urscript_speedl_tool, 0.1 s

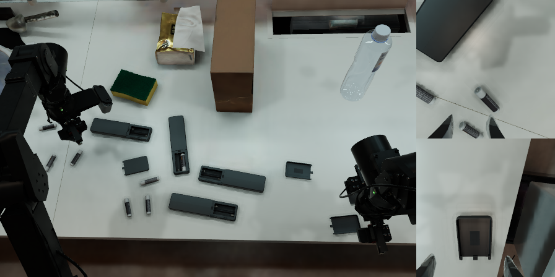R 258 805 199, 0 100 -2, 8 -2 -100, 55. L -355 796 399, -4 99 -14, 51 -10 -85, 24. Camera 864, -5 90 43, 100 6 0

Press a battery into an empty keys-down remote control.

speedl(in_tool([0.000, 0.000, 0.000, 0.00, 0.00, 0.00]), a=5) # right
rq_move(93) # right
speedl(in_tool([-0.194, -0.109, 0.023, -0.09, -0.25, -1.82]), a=5) # left
rq_move(185) # left
